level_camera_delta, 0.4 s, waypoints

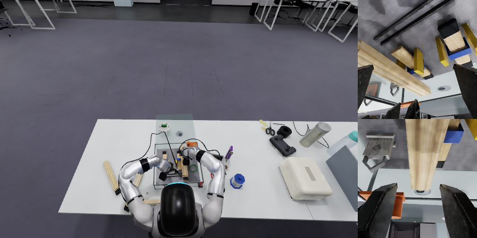R 53 923 496, -3 89 46, -100 0 -7, 41. L -32 920 389, 17 94 29, -86 0 51, 80. Camera 1027, 1 76 65, 100 -2 0

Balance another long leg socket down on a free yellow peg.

R545467372461533516499 L500500500500500500499
